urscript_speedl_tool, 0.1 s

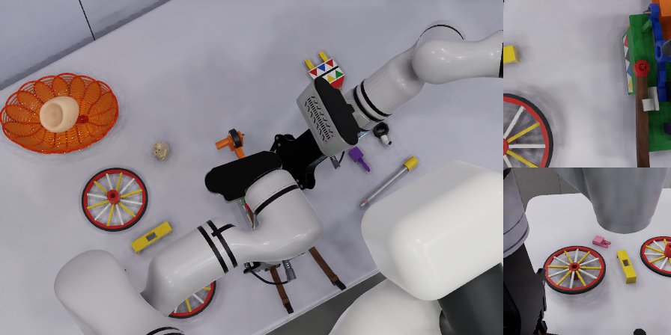R 25 1113 367, -64 71 -30, -41 1 91, 10. L 28 1149 253, -1 100 3, 94 0 33, 9. Camera 1205, 0 94 33, 100 0 0

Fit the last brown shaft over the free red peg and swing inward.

speedl(in_tool([0.000, 0.000, 0.000, 0.00, 0.00, 0.00]), a=5) # right
rq_move(162) # right
speedl(in_tool([0.011, -0.001, -0.011, 0.00, 0.00, 0.00]), a=5) # left
rq_move(167) # left
